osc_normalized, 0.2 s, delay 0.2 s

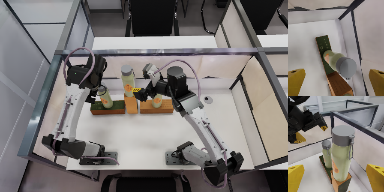R 248 -3 381, 47 85 -25, 87 -49 -1, 94. L 261 226 318, 42 30 -86, 91 -21 37, 93. Camera -190 -33 992, 51 2 -86, 0 -100 -2

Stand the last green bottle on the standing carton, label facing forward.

[-0.002, 0.003, -0.004, 0.000, 0.000, 0.000, -1.00, 0.000, 0.000, 0.000, 0.000, 0.000, 0.000, -1.00]
